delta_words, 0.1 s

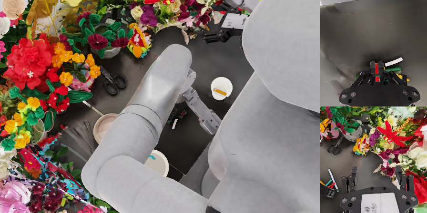R 121 1020 514, -73 56 39, 46 -3 89, 70. L 58 1233 346, 11 99 -10, -68 1 -73, 6. Camera 1249, 0 96 28, 100 0 0

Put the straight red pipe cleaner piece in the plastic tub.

L right 7 up 3 near 8 tipaway 0 close 4
